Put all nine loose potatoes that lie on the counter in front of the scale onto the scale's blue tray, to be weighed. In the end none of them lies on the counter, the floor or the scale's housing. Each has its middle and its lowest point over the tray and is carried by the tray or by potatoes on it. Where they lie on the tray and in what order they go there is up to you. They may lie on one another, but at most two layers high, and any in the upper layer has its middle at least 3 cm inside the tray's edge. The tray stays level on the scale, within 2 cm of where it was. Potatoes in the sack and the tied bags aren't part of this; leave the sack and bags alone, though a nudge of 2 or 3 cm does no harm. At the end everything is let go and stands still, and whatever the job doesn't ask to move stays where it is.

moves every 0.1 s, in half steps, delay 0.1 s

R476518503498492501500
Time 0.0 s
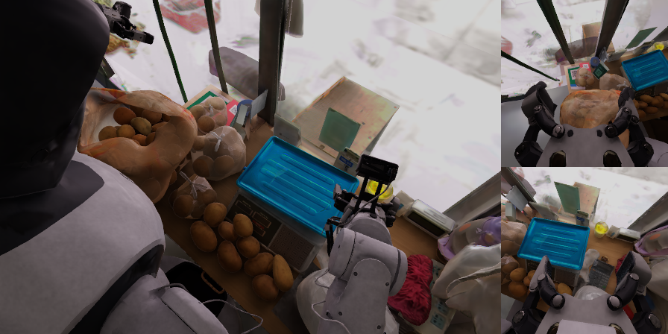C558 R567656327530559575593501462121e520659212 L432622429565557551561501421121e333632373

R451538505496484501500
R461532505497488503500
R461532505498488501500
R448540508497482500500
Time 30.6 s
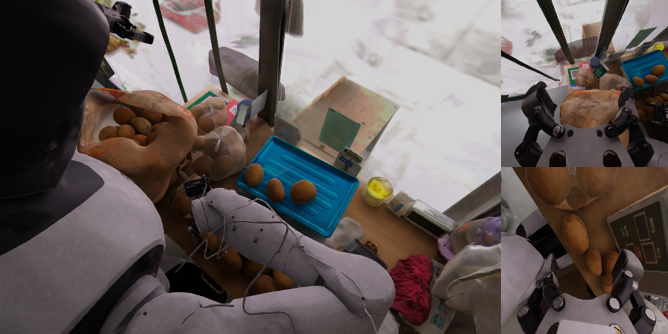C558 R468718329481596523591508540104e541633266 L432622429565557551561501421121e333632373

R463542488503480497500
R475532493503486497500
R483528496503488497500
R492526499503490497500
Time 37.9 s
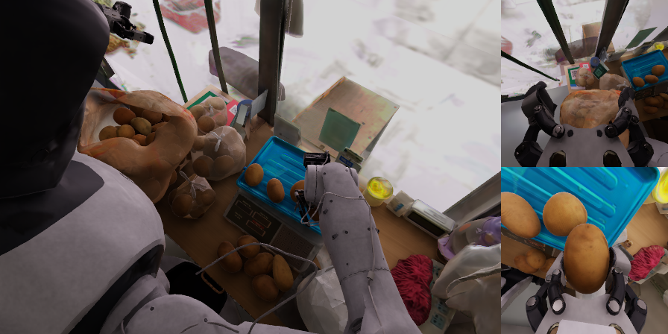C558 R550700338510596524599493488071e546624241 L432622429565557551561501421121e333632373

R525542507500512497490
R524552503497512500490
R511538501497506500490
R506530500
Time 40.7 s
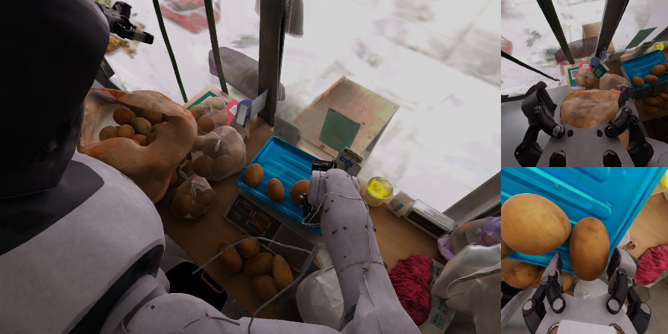C558 R555710338512597521597493478085e545627245 L432622429565557551561501421121e333632373

R468446467498512504500
R462484456498510504500
R455508443494508505500
R453516443494510505534
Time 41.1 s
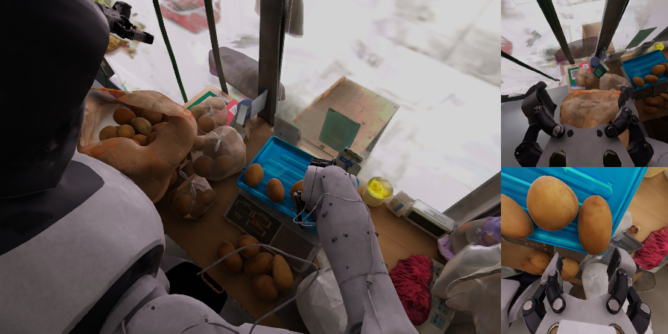C558 R547702330510598517595495470085e545624238 L432622429565557551561501421121e333632373

R453518443494510505534
R454520445494508505523
R455522446494508505506
R454524445494510505500
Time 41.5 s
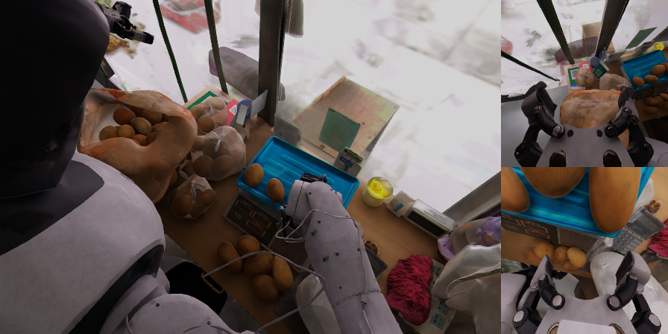C558 R539706320508599513594497465119e544625232 L432622429565557551561501421121e333632373

R454524445494510505500
R454524445494510505500
R455526446494510505500
R455526446495508507500
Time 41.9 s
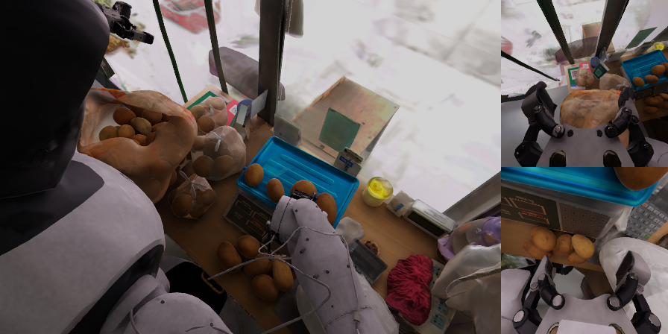C558 R529711308505600508590499457119e543626226 L432622429565557551561501421121e333632373

R455528446495508507500
R455530446494510505500
R455530446494510505500
R457534448494510505500
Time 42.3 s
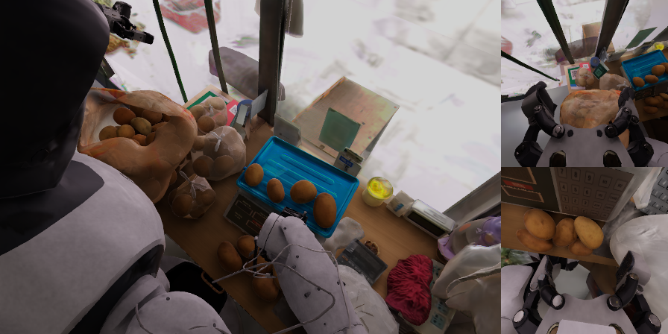C558 R521716298502600505588501452119e541626222 L432622429565557551561501421121e333632373

R462534454494510505500
R467530460494508505500
R475524469495506504500e491514487
R486514481e494512490
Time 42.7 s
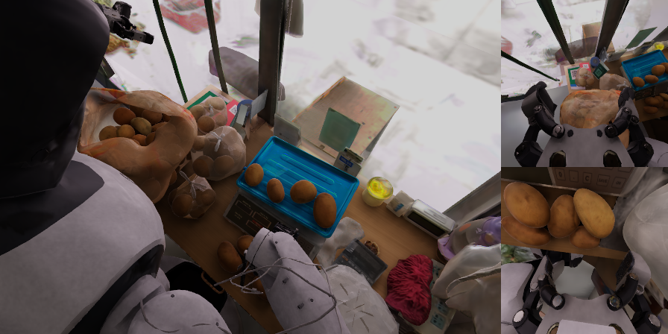C558 R513723290498600501585502447119e540628219 L432622429565557551561501421121e333632373

R492514488
R495518491500504500500
R495518491
R495516491497504500500
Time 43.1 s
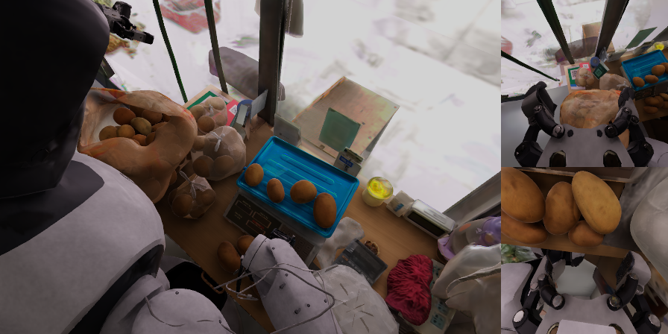C558 R511726287497600500583502445119e539630218 L432622429565557551561501421121e333632373

R496514493
R496512495498502501500
R496512495
R496512495
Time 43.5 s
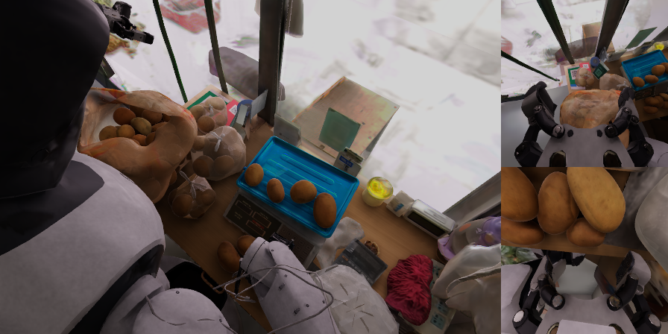C558 R510729286497600499582502443119e539631218 L432622429565557551561501421121e333632373

R496510495498502501500
R499506498
hold
hold
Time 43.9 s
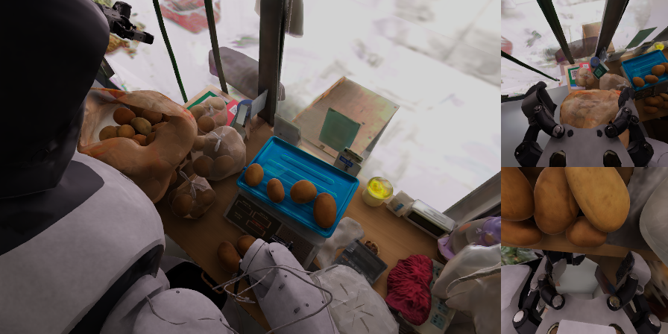C558 R509730285496600498582502443119e539631219 L432622429565557551561501421121e333632373

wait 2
R504528502
R504558502
R500566497
R495558494
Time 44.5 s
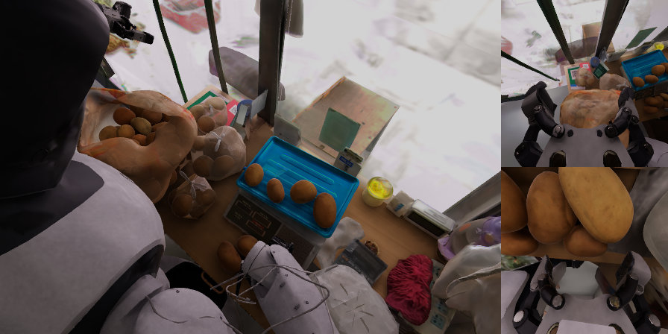C558 R511737286497600499582502443119e539634221 L432622429565557551561501421121e333632373

R496544495
R496534495
R500518497500500500460
R499506498500498500460
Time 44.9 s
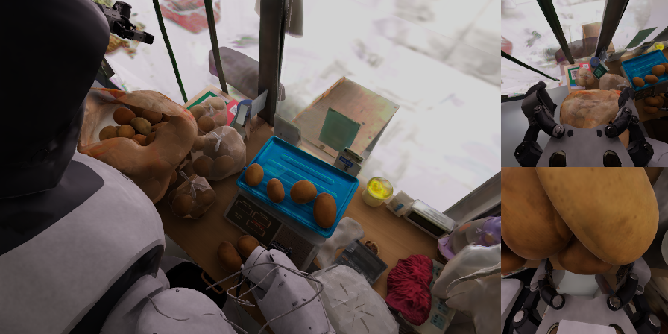C558 R510746285496600498582502442108e539638223 L432622429565557551561501421121e333632373

R499500498500498500460
R499500498500500500460
R499500498500500500460
R499500498500500500460
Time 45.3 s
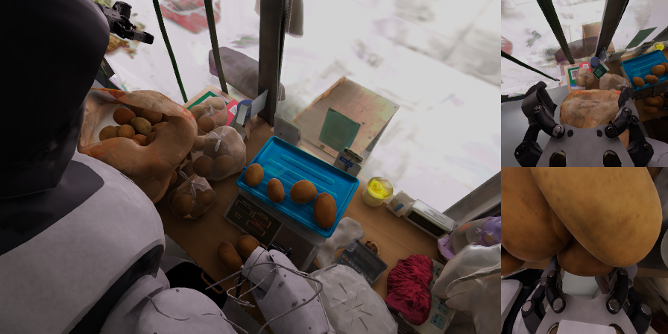C558 R510746285497600498582502442089e539638223 L432622429565557551561501421121e333632373

R499500498500500500460
R499482498
R499466498
R504440502503496500490
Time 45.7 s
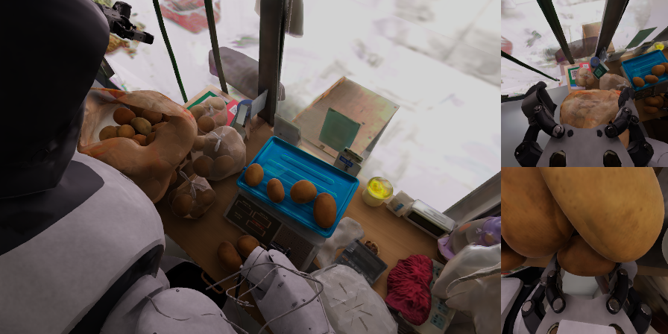C558 R509743285496600498582502443089e539636222 L432622429565557551561501421121e333632373

R505422503504494499490
R509414516506492498490
R511412530509490498490
R518430548509490498490
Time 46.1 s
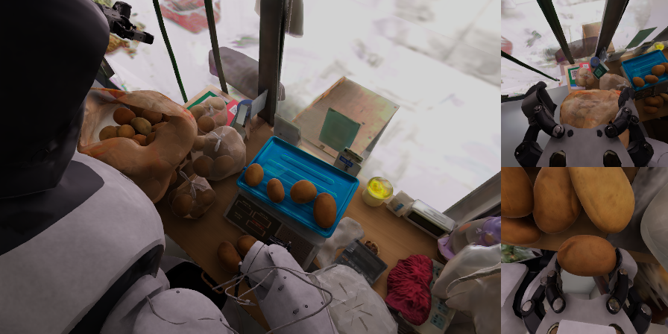C558 R509727286495600500585504448089e539631219 L432622429565557551561501421121e333632373

R519448552507492496490
R513472536505496496490e503510513
R507488517e500510503
hold
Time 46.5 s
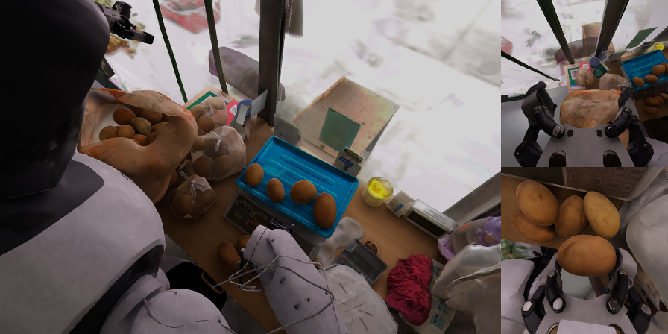C558 R512721293497600503587504451088e539630220 L432622429565557551561501421121e333632373

hold
hold
hold
hold
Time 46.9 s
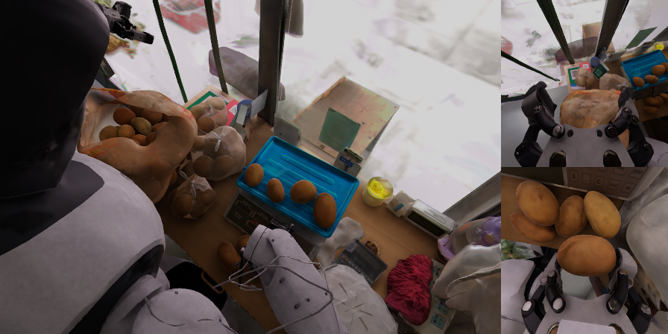C558 R512721293497600502587504451088e539630220 L432622429565557551561501421121e333632373

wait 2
R504470520503496500490
R510442539504492499490
R519422573510488496490
R523420589510484496490
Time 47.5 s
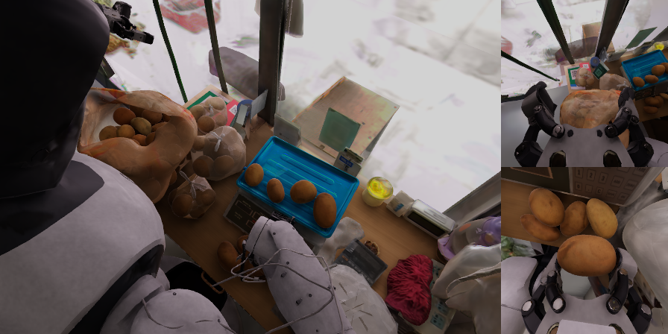C558 R513712299497600504589505456088e541629224 L432622429565557551561501421121e333632373

R526438589509486498490
R522456579507490496490
R518466569503492497490
R512476550503494497490
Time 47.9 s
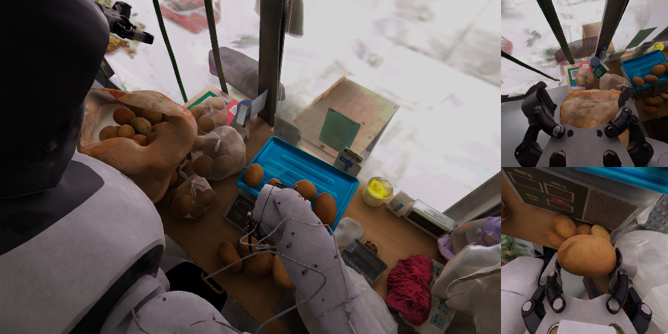C558 R516703313497600507593505463088e544629233 L432622429565557551561501421121e333632373

R516482555503494497490
R517486562502492499490e508480557
R521482575503492497490e509474567
R517488552502494496490
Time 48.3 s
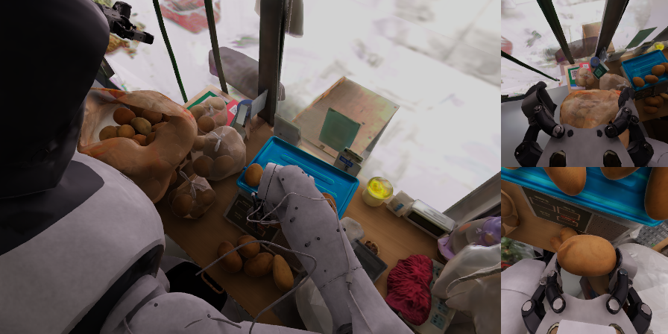C558 R519699325498600508594505468088e545628243 L432622429565557551561501421121e333632373

R514492552500494497490
R516498561499492498490
R518496572499492498490e496474571
R512496550499494498490e497468554
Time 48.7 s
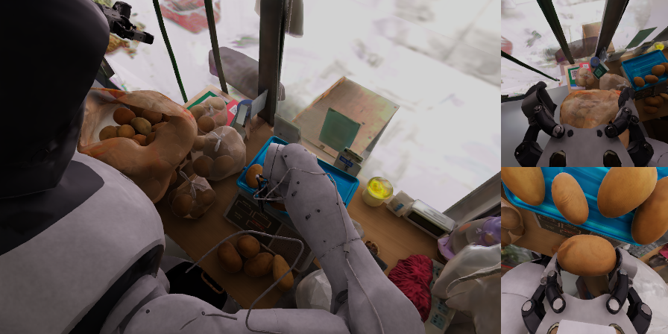C558 R522698337499600508596504473088e545625254 L432622429565557551561501421121e333632373

R519496552498494494490
R520500562496492495490
R518502572497490497490
R515502551497494497490
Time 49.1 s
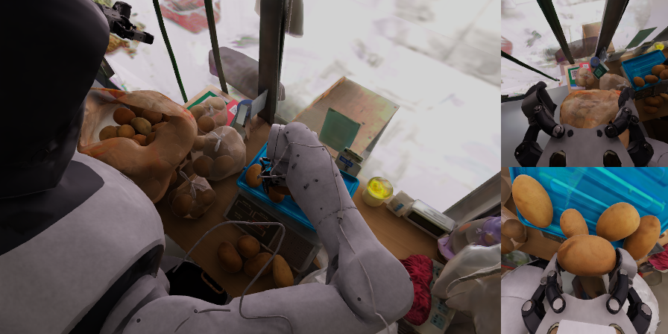C558 R525698349500600506598501478088e543621267 L432622429565557551561501421121e333632373

R517506549496496498490e481474557
R518510559493492498490e473474569
R524508570495492494490
R515508551497496497490
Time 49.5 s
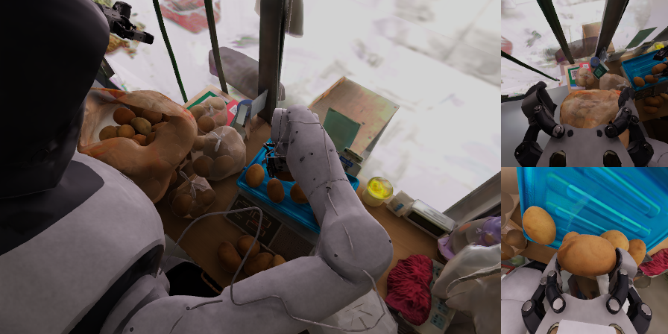C558 R528700361501600503599500484088e539619279 L432622429565557551561501421121e333632373

R510524529496496498490
R508536515496496498490e481500530
R505538512496496498490e483498526
R508528509497496497490
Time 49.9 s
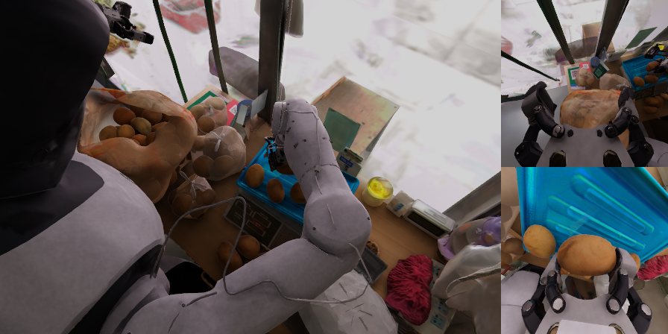C558 R529706367502600500599498488088e534620287 L432622429565557551561501421121e333632373

R508518509
R504520502497498500490
R503518500
R502516499e494492508
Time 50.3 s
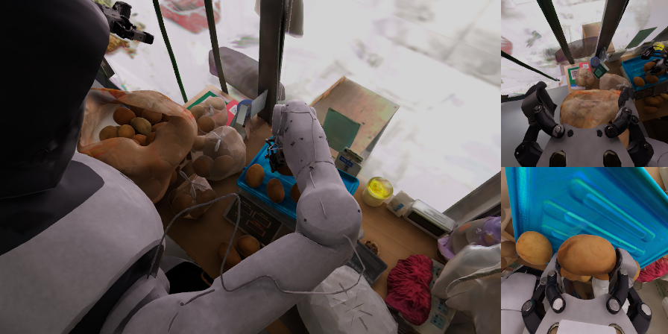C558 R530709368502600499599498489088e532620290 L432622429565557551561501421121e333632373

R502516499e495490507
R507512499
R506512500
R503510497
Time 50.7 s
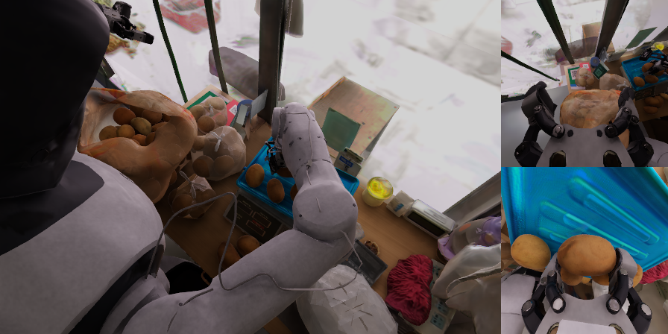C558 R530711368503600499599497489088e531620291 L432622429565557551561501421121e333632373

R502508496
R502504496
R502504496
R502504496
R502504496
R503504497
R502502499
hold
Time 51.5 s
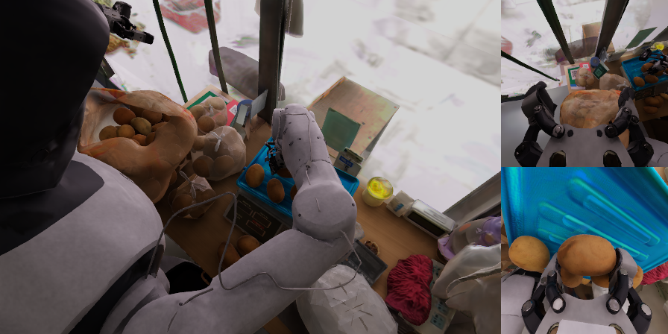C558 R530712368503600500599497489088e531620291 L432622429565557551561501421121e333632373

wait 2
R500504500
R500508500
R499512498
R500512500
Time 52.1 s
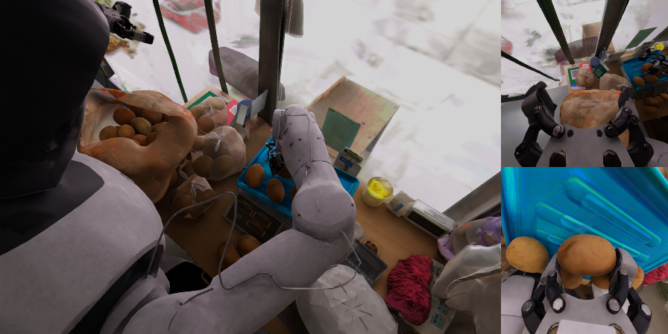C558 R530713368503600499599497489088e531621291 L432622429565557551561501421121e333632373

R500510503
R500508503
R500508503
R501510502e495494507
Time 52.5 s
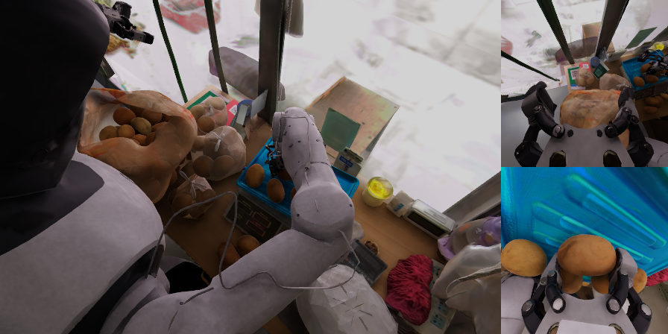C558 R530715368502600499599497489088e530622292 L432622429565557551561501421121e333632373

R501510502e495492507
R504506502
R502498506502498499516
R501496507502498499516
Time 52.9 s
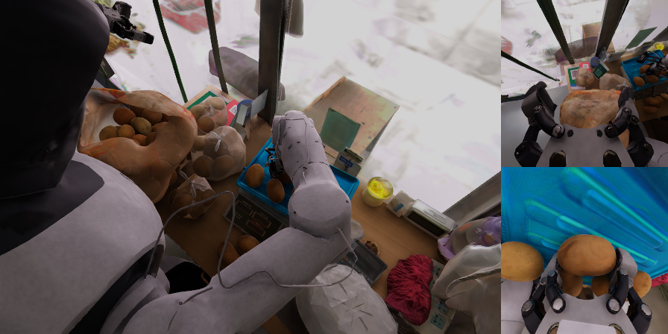C558 R530718367502600498599498489089e530622292 L432622429565557551561501421121e333632373

R501496507502498499514
R501496507
R500496506
R500496506
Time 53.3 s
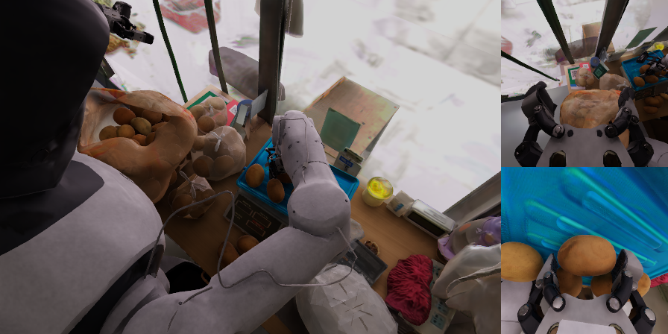C558 R530717368503600499599497490103e530621292 L432622429565557551561501421121e333632373

R500496506
R498496504
R500498503
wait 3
R498474501
R497448500
R497416500503498497500
R500400497505494496500
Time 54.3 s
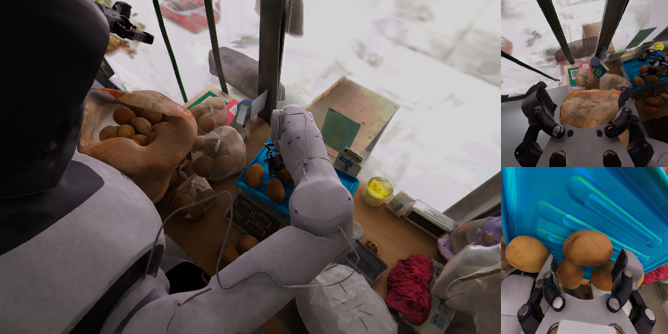C558 R530711368504600499599496490103e531618291 L432622429565557551561501421121e333632373

R496424471506490495500
R494456444506492495500
R493478432502492496500
R494492430502492496478
